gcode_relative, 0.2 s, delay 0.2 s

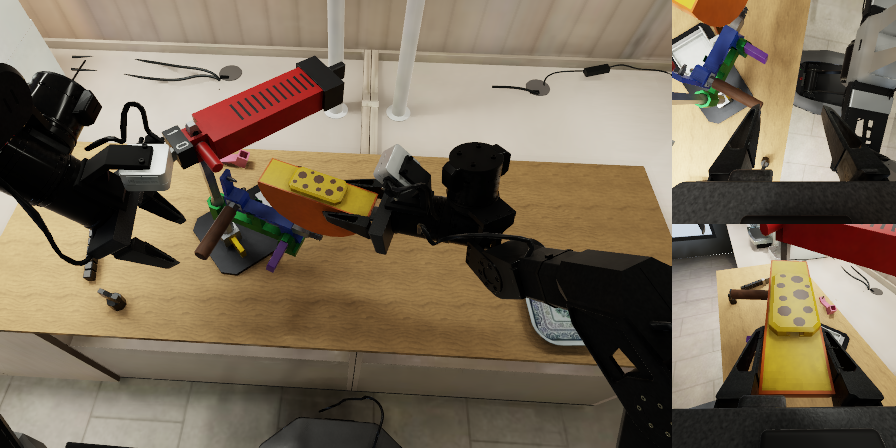R 390 16 272, 29 93 -21, 96 -29 1, 46. L 291 208 315, 5 -55 -83, -98 -17 6, 57. Camera 40 -6 774, 53 4 -85, 7 -100 0

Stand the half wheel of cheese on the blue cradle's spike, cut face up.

T1 G91 G1 X2.9 Y8.2 Z-3.6 A0.0 B0.0 C0.0 S35.9
T2 G91 G1 X0.0 Y0.0 Z0.0 A0.0 B0.0 C0.0 S56.9
